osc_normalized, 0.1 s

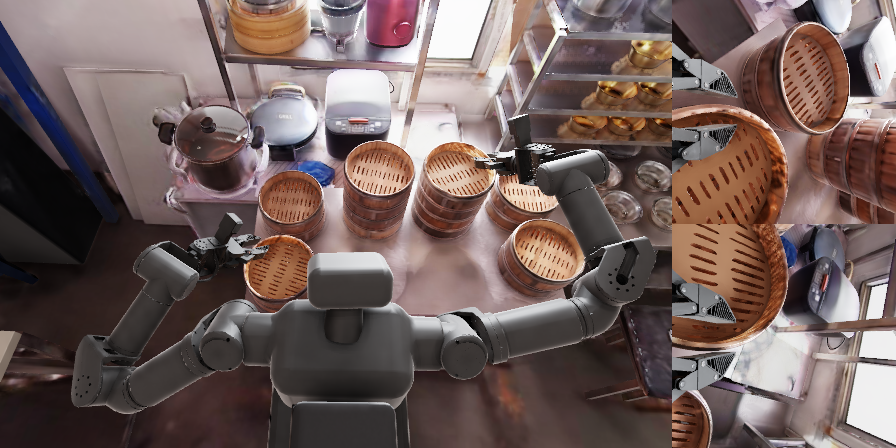R 594 -409 240, 65 29 -70, 41 -91 0, 36. L 337 254 117, 54 -49 -69, -67 -74 0, 35. Camera -188 1 1162, 50 3 -86, 4 -100 0

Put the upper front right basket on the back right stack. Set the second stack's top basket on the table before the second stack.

[-0.003, -0.005, 0.025, 0.000, 0.000, 0.000, 0.33, -0.007, -0.007, 0.026, 0.000, 0.000, 0.000, 0.33]
